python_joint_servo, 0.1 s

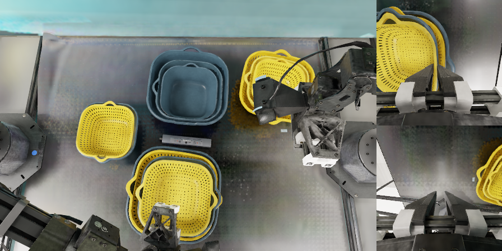R joints -10 -19 28 15 83 -9, -2 -217 211, -25 0 -97, 97 -7 -25, 14. L joints -31 24 -1 20 63 -32, -183 28 98, 22 -24 -95, -97 8 -24, 4. Camera -129 12 716, 29 -2 -96, 2 -100 3
right.servo_j([-0.177, -0.324, 0.494, 0.258, 1.448, -0.149])
right.gripper.move(0.014)
left.servo_j([-0.537, 0.414, -0.020, 0.355, 1.098, -0.564])
left.gripper.move(0.004)

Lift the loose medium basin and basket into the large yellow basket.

left.servo_j([-0.536, 0.414, -0.007, 0.358, 1.098, -0.572])
left.gripper.move(0.000)
